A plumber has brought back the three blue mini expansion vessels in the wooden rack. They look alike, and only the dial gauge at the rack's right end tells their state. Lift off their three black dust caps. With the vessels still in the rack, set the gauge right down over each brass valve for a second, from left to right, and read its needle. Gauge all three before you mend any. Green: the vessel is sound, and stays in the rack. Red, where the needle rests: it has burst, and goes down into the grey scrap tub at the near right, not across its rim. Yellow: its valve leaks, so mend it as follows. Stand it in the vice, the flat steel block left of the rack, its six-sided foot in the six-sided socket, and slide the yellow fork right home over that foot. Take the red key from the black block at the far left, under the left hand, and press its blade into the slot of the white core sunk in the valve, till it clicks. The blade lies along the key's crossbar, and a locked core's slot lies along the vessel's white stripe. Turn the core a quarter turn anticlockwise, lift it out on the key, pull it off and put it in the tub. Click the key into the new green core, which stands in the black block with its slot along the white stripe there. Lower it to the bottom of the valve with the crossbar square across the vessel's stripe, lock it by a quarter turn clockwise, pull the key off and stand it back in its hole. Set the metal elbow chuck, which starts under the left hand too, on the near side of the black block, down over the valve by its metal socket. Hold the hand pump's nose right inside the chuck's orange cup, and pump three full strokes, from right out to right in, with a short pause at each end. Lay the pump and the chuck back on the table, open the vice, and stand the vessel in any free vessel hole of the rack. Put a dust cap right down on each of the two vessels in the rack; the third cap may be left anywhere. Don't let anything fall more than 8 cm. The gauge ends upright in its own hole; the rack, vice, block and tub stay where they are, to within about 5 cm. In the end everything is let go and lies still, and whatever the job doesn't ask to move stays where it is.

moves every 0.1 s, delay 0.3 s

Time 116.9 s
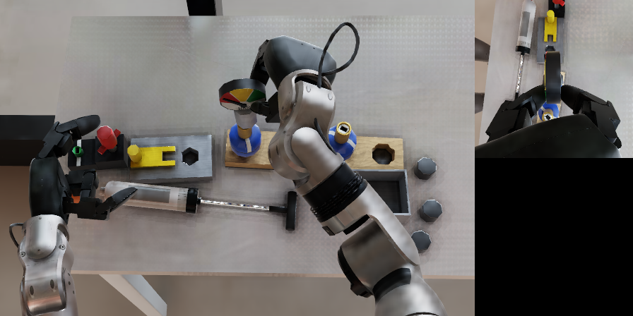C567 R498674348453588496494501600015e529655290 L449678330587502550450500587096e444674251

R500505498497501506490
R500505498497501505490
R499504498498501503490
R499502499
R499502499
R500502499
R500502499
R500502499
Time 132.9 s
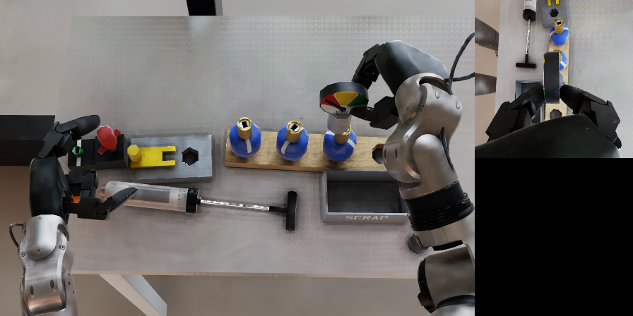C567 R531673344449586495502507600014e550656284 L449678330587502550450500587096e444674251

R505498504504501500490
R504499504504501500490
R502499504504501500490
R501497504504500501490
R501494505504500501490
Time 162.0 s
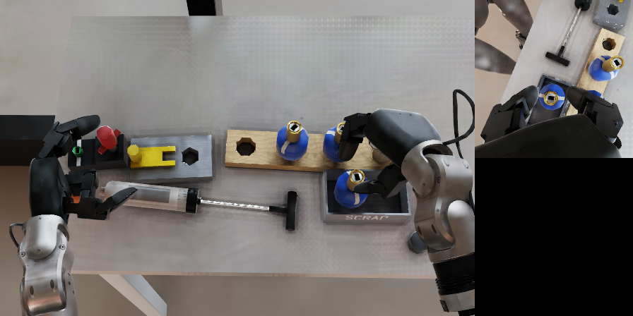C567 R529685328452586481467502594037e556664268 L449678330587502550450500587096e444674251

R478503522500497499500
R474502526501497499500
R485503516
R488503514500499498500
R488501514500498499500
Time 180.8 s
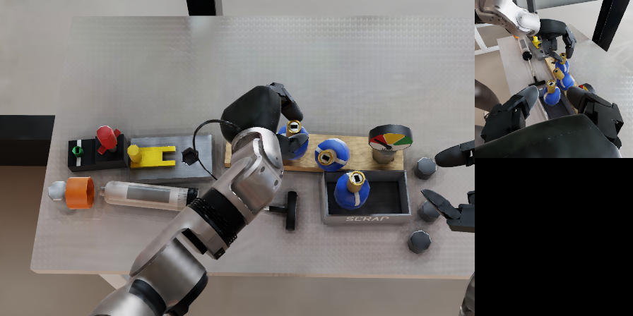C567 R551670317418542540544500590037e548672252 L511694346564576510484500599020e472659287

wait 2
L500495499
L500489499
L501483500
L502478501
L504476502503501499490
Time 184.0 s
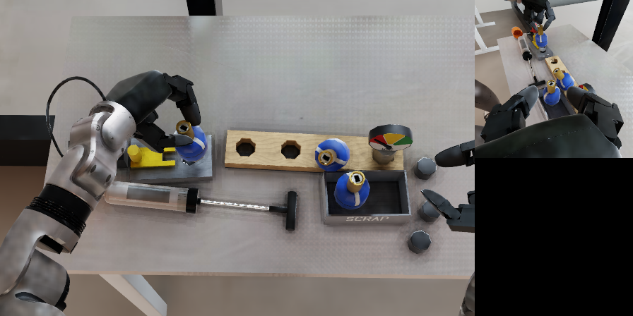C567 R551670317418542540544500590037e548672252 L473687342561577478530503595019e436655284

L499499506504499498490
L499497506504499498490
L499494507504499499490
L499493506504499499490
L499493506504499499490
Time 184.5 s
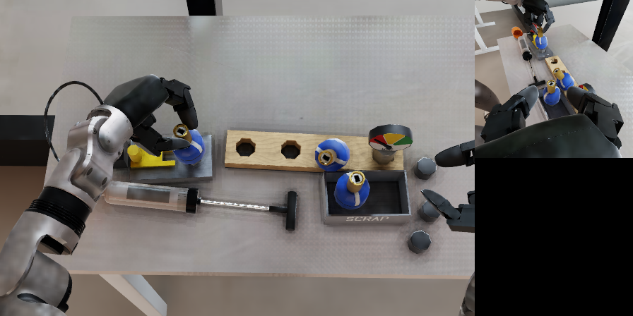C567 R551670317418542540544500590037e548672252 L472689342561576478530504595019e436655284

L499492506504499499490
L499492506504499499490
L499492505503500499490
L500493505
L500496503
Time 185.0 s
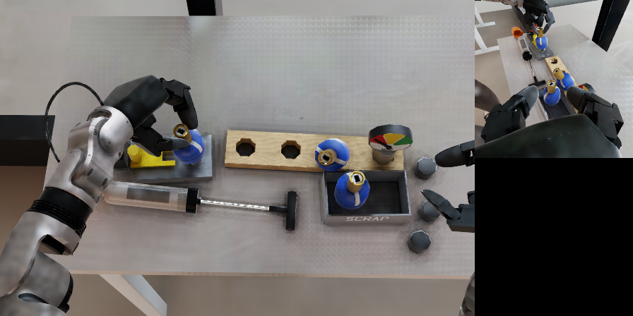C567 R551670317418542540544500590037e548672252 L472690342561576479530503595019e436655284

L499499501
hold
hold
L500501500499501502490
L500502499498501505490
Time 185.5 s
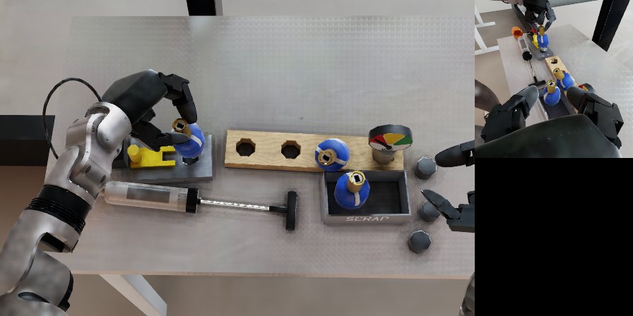C567 R551670317418542540544500590037e548672252 L472688343562576481530500596019e436655284

L501504499497502507490
L501506497496502508490
L501504498497502505490
L500503498498501503490
L501502499
hold
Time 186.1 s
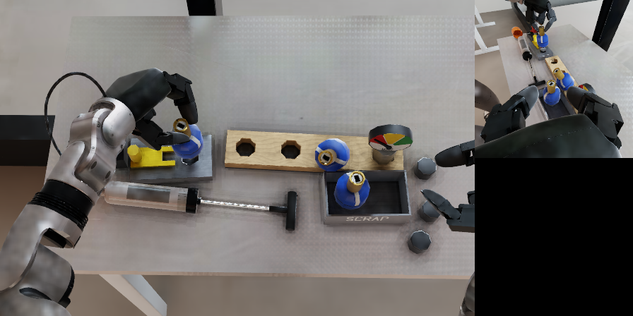C567 R551670317418542540544500590037e548672252 L472689343556579478531504595019e437654285

hold
hold
hold
hold
hold
hold
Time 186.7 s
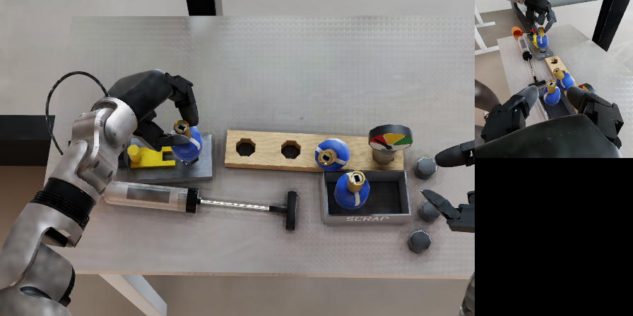C567 R551670317418542540544500590037e548672252 L472689343555580476532506595019e437654285

hold
L500502500
L500505500
L500507501500499501490
L500508501
L500506500
L500503500
hold
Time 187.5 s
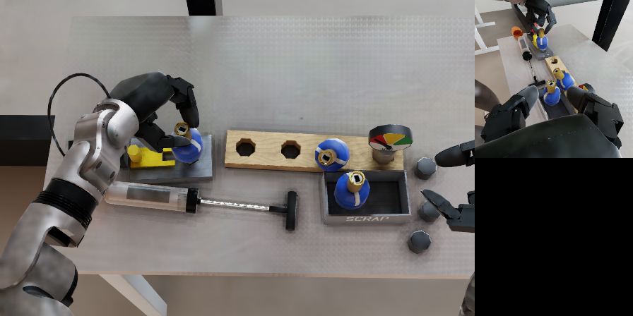C567 R551670317418542540544500590037e548672252 L472691343555580476531507595019e438654286

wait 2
L500504500
L500507500
L499508500
L499505499
L499503499
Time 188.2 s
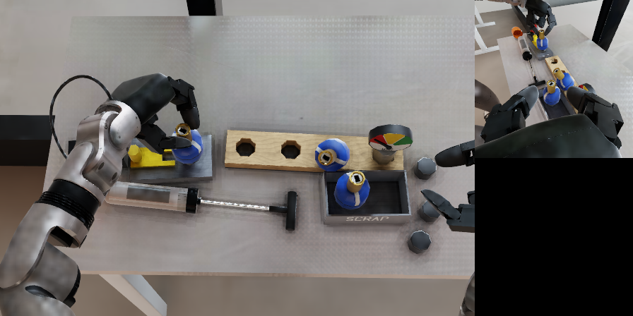C567 R551670317418542540544500590037e548672252 L472692343554581476531507595019e438655286

hold
hold
hold
hold
hold
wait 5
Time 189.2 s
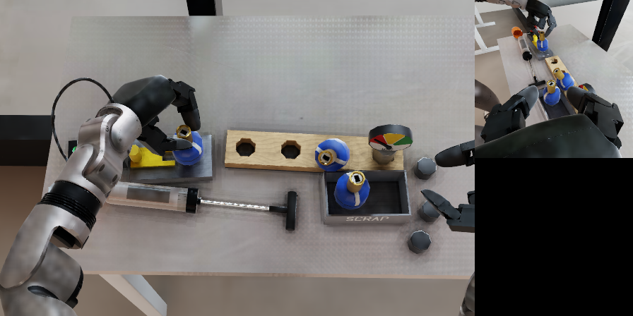C567 R551670317418542540544500590037e548672252 L472693343554581477531506595019e439655286

L499501499500499500527
L499501499500499500527
L500501500500499500520
L501498501501500500514
L501497502501500500510
L501497501500501500508
L500498501500500500506
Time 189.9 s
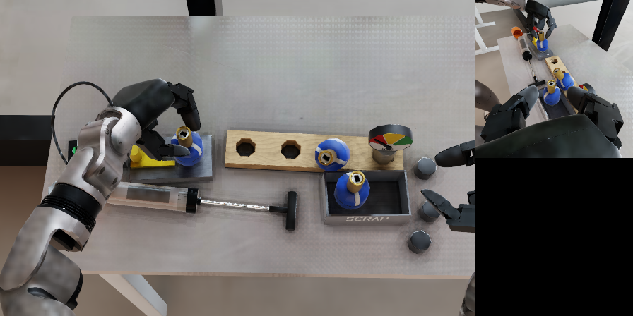C567 R551670317418542540544500590037e548672252 L472694343554581477530507595032e439656285

L500499501500500500505
L500500500500500500505
L500500500500500500505
L500492500500500500505
L500485500500500500505
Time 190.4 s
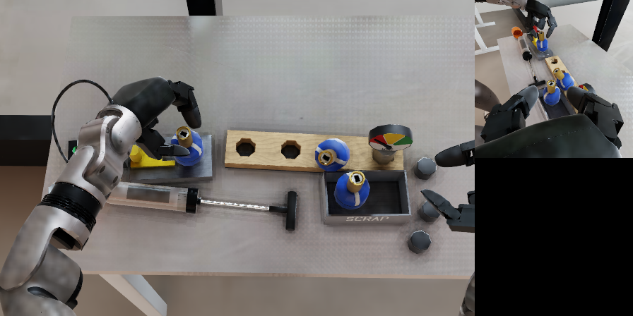C567 R551670317418542540544500590037e548672252 L472694343554581477530506595036e438655285

L497475500501497501500
L495470500501494503500
L489475499501488506500
L485484499500484508500
L481492499501482510500
L478497499502481512500
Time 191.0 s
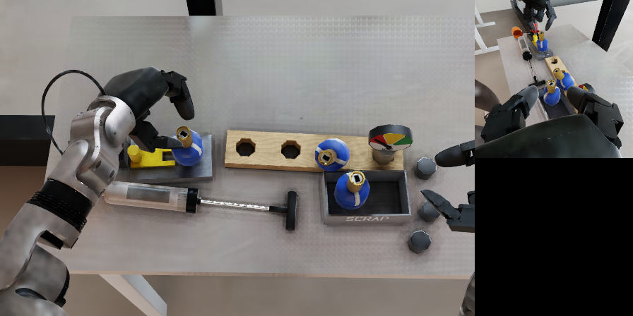C567 R551670317418542540544500590037e548672252 L470686343552583480526506596036e436653285

L477500499502480512496
L477502498501480512500
L477502499501480513500
L477503499501480513500
L478505499502481513500
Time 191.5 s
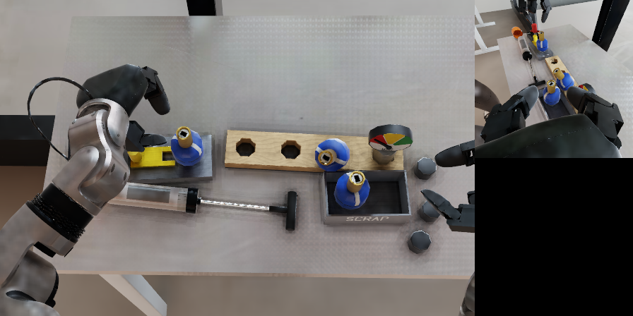C567 R551670317418542540544500590037e548672252 L462683343543590494500507600036e434652284

L477508499502481513500
L483517500502485510500
L487523500501489507500
L490521500501494505500
L492517501501497503500
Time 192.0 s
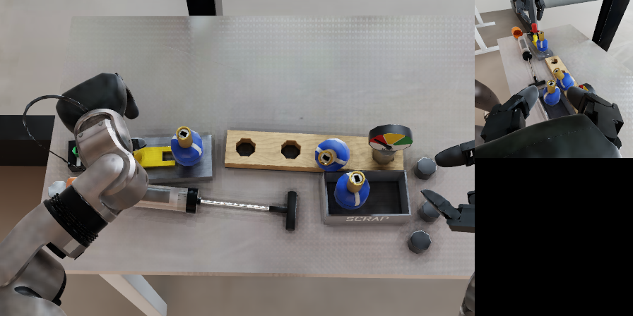C567 R551670317418542540544500590037e548672252 L454685342527596505472503596036e436653285

L496515502
L498515501
L498511500
L498509500
L499509500
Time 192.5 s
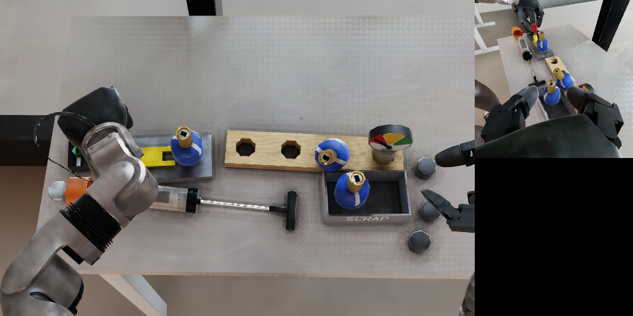C567 R551670317418542540544500590037e548672252 L451693342522597507465501594036e439657284

L499510500
L499510500
L499510499
L499507499
L499505499
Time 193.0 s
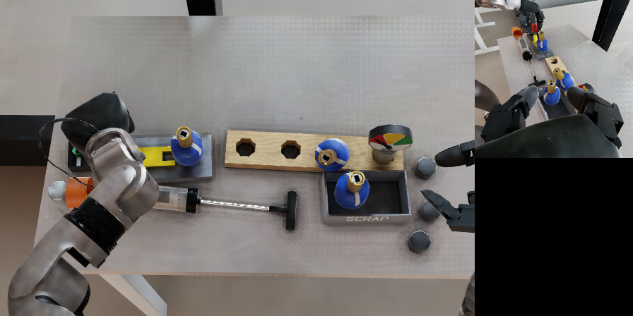C567 R551670317418542540544500590038e548672252 L451697342522597507465501594036e440659283

L499502499
L500502499
L499502499
L499502499
hold
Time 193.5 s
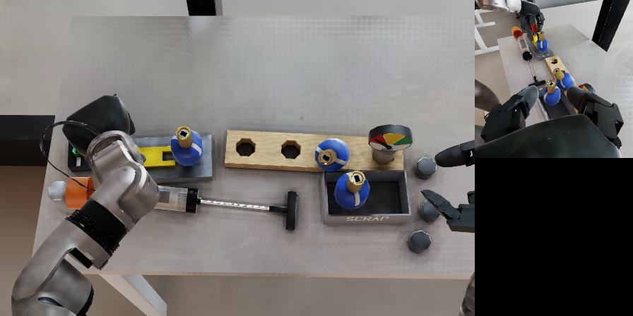C567 R551670317418542540544500590038e548672252 L451699342522597507465501594036e441660283

hold
hold
hold
L501507500
L501513499
L501517499
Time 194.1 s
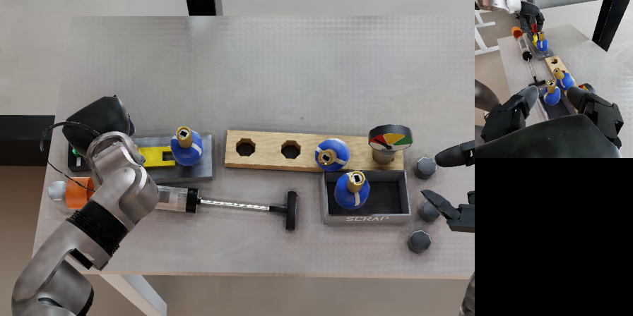C567 R551670317418542540544500590038e548672252 L451699342521597507465500594036e441660282

L500517500
L500511501
L500505500
L500501500500500500475
L501500500499500500475
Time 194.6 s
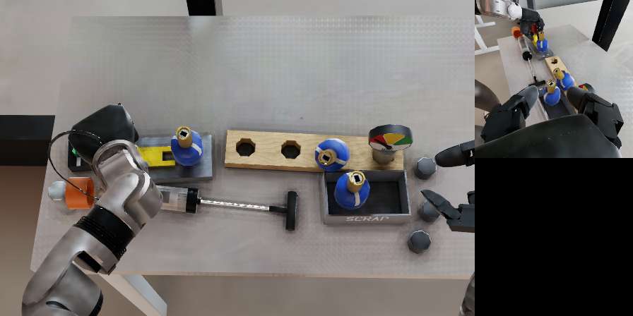C567 R551670317418542540544500590038e548672252 L451705342521598507465500594036e443662282

L501500500499500500482
L501500499499500500493
hold
hold
hold
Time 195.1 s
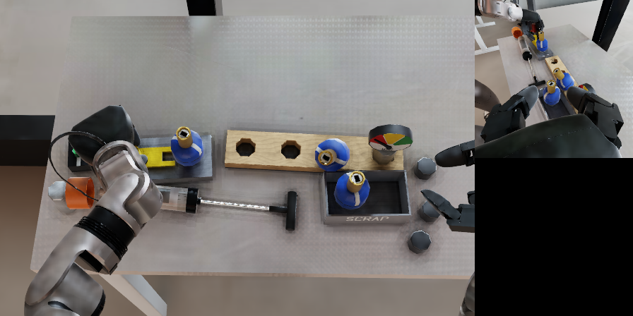C567 R551670317418542540544500590038e548672252 L451705342520598508465500594017e444662282

L507500500500500499506
L512500501
L516500501
L515500501
L512500501
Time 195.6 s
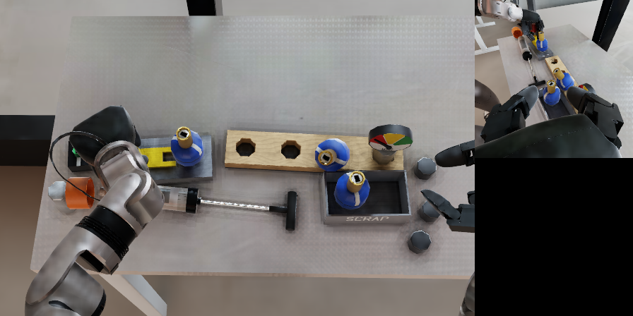C567 R551670317418542540544500590038e548672252 L452705342520598507464500593017e444662282

L508500501
L507500501
L508500501
L509500501
L509500501
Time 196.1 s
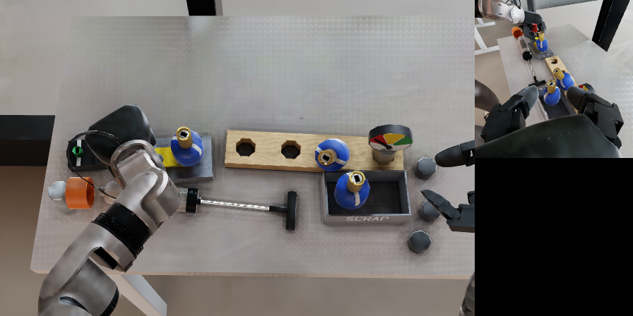C567 R551670317418542540544500590038e548672252 L457705342521598507464501593016e447663283

L506500500
L504500500
L503500500
L503500500
L503500500
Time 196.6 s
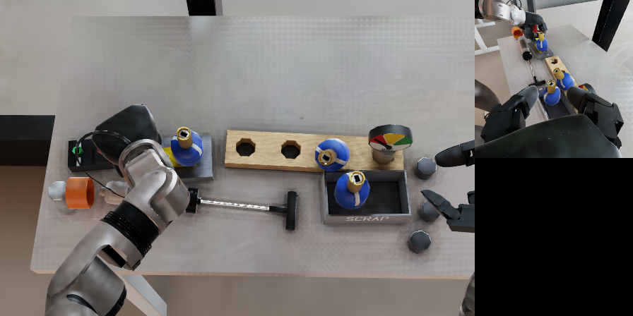C567 R551670317418542540544500590038e548672252 L459705342520598507464501593016e449663284

L503500500
L503500500
L503500500
L503500500
hold
Le493489508
Le487478515
L498502498e488479514
L496505495497498500500
L496502498
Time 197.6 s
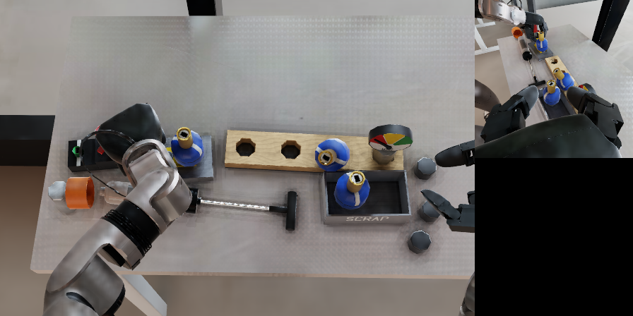C567 R551670317418542540544500590038e548672252 L461705343521597509466499594013e449662285

L495500500
L494499501
L495499501
L495499501
L496499501
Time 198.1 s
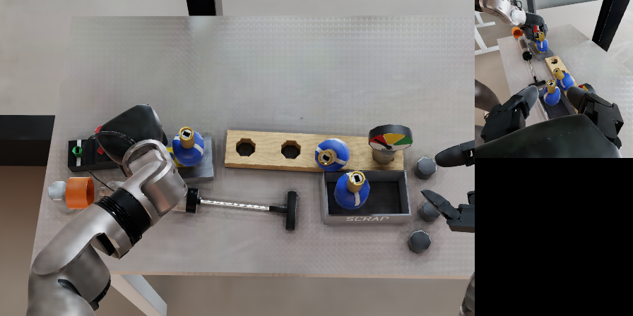C567 R551670317418542540544500590038e548672252 L461705342522597507466501594012e446658287

L496499501
L497499501
L497499501
L498498501
L498498501
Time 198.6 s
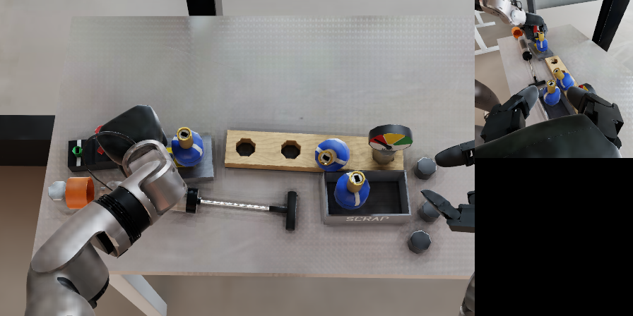C567 R551670317418542540544500590038e548672252 L461706342522597507465501594012e446657288

L498499501
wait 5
L501499501501500500520
L500499501501500500520
L500499501501500500515
L501499501500500500511
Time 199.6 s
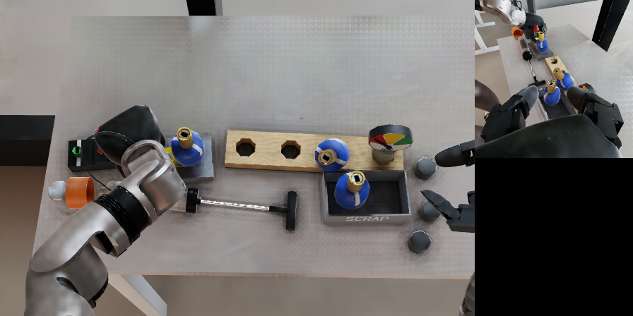C567 R551670317418542540544500590038e548672252 L460706342521598507465501594013e446657288

L502500500500501500508
L502500500500501500507
L502500500500501500506
L502500500500500500505
L502500500500500500505
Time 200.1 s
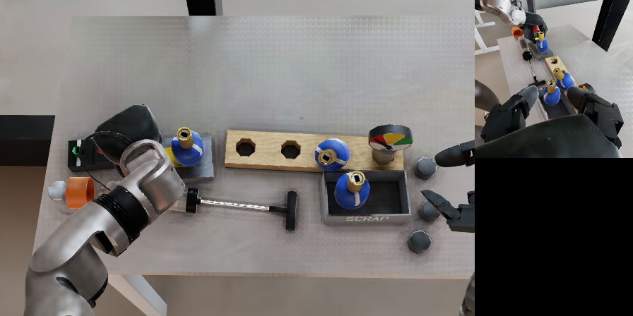C567 R551670317418542540544500590038e548672252 L459705342520598507464500593023e446657288

L501492500500500500505
L499483500500500500505
L499471500501500499505
L500465499500498498505
L497466499503493495507
L494469499505488493507
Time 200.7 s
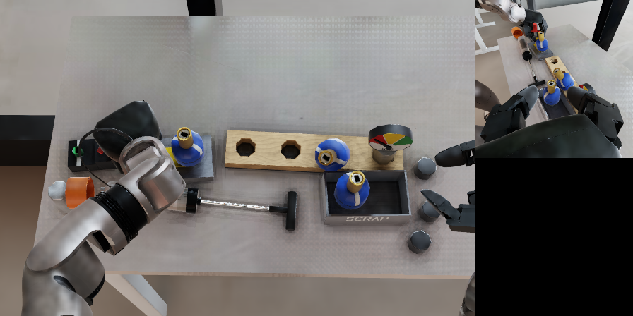C567 R551670317418542540544500590038e548672252 L460702343519598508465499594024e445656288

L490478501508484491507
L487484502509482491506
L487492502509481491507
L487493503510481491506
L486495503511480491507
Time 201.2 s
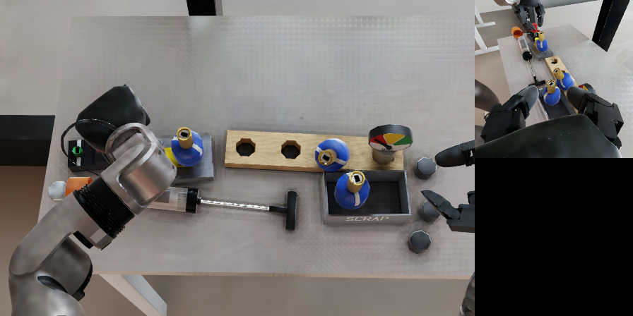C567 R551670317418542540544500590038e548672252 L458690343525595517453497588026e442655288

L485496503511480491506
L485497504511481492507
L484497504511481492507
L485498503511481492508
L484499502511481492507
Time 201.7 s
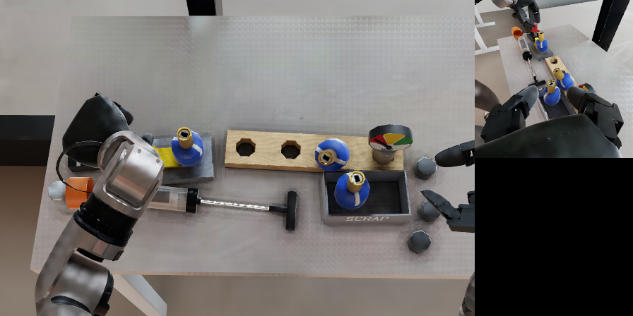C567 R551670317418542540544500590038e548672252 L453689343530588537430494571029e446662284

L485499502510481492508
L485499502510482492507
L486500502510482492507e508505496
L486501501510482492507
L494502501507489494506
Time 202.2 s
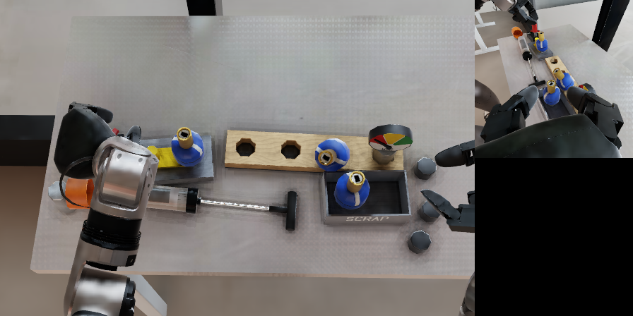C567 R551670317418542540544500590038e548672252 L448688345527577558412495548032e452666280

L497503501505491494506
L496504501505491495506
L498504501504493495506
L500505501503497498506
L501507500501499500505
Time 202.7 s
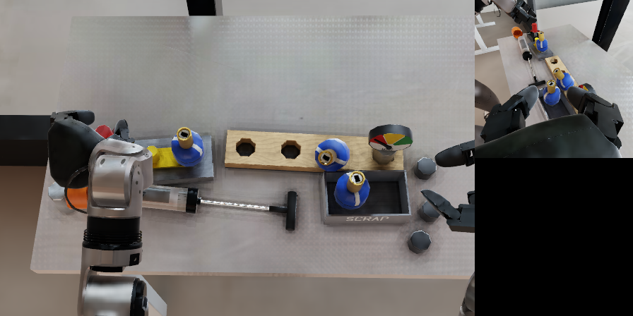C567 R551670317418542540544500590038e548672252 L443688345519567571404499527035e455668279

L503508500501500500505
L503506500501501500505
L503503500500501500505
L504501500500502500505
L504501500
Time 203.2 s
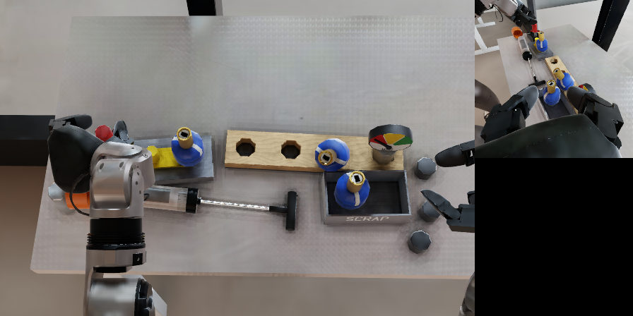C567 R551670317418542540544500590038e548672252 L441691346517564575402501521036e457668279

L504500500
L503500500
L503500500
L502500501
L502500500
hold
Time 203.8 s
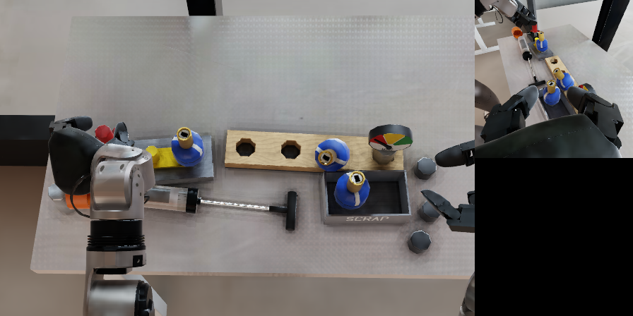C567 R551670317418542540544500590038e548672252 L442691346517564575402501521036e457669278

hold
hold
hold
hold
L499506500
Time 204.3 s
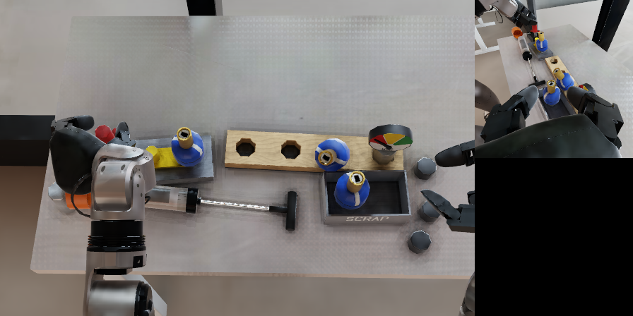C567 R551670317418542540544500590038e548672252 L442691346518564575402501522036e456669278

L498511501
L498513501
L497508501
L498506501
L498507500
L498508500
L498509500
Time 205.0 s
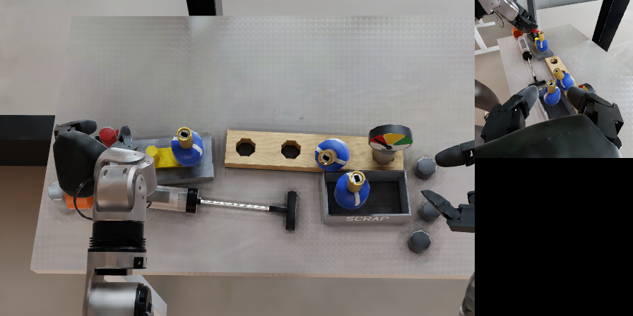C567 R551670317418542540544500590038e548672252 L442695346519564574403502522036e456669278

L498511499
L498510498
L498505498
L498502499499499501470
L498501499500500501470
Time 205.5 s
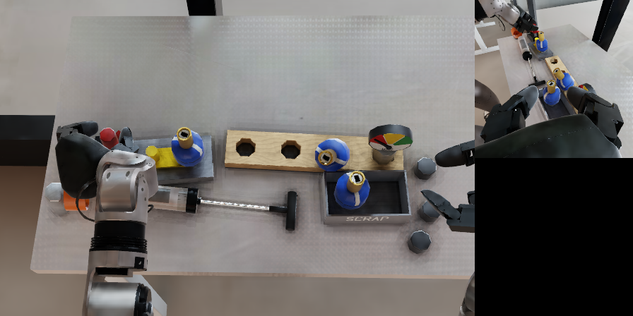C567 R551670317418542540544500590038e548672252 L442697346518564575403502522036e456669278

L499501499500500501478
L499501499500500501490
L499501500500500500491
L499501500500500500491
hold
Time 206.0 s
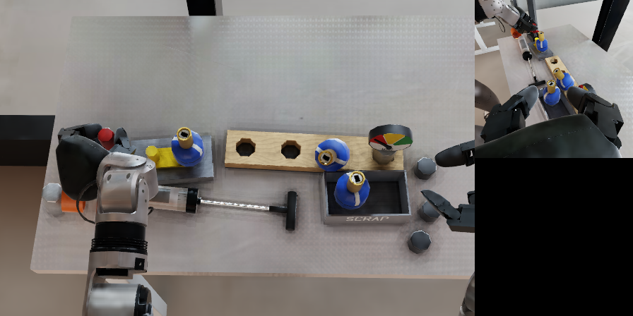C567 R551670317418542540544500590038e548672252 L442698346518564575402502522021e456669277

hold
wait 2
L500500499499507500490
L500500499499513500490
L500500499500519500490
L503500500500521500490
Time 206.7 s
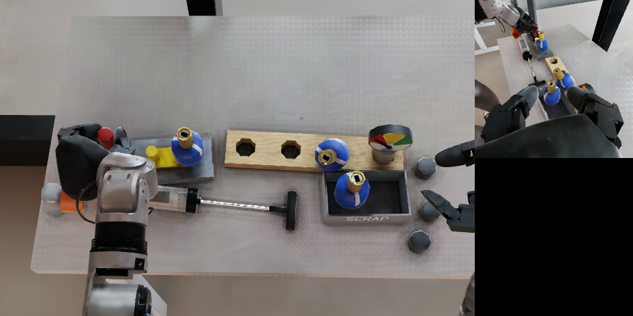C567 R551670317418542540544500590038e548672252 L441698346519564575403501523021e455669277

L503499500500522500490
L503499500500522500490
L503499500500522499490
L503499500501522499490
L504499500501521498490
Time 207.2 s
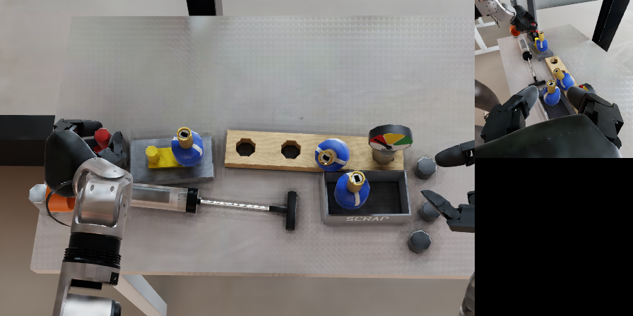C567 R551670317418542540544500590038e548672252 L441698346538564566413501549020e447669274

L503499500501520499490
L502499501501513499490
L501499501501506499490
L500499500500501498523
L500499500500500499523
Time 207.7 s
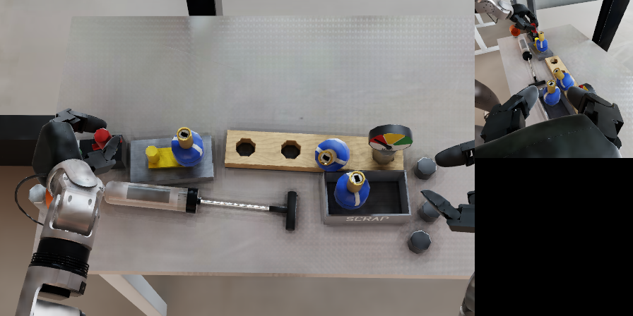C567 R551670317418542540544500590038e548672252 L441698346557564551432500574020e438666272

L499499500500499499516
L498497501501499499512
L498497502501499499509
L499497501501499499507
L499498501501499499506
